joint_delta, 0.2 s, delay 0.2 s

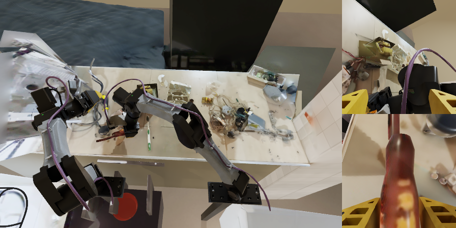R joints 57 142 125 -60 -19 -53, 242 197 50, -16 35 -92, 92 38 -1, 35. L joints 34 59 44 -32 62 -16, 280 292 241, 76 -56 -33, -8 -59 81, 60. Camera -193 -21 877, 55 2 -84, 5 -100 1

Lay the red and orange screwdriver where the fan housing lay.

R511523540487503515497
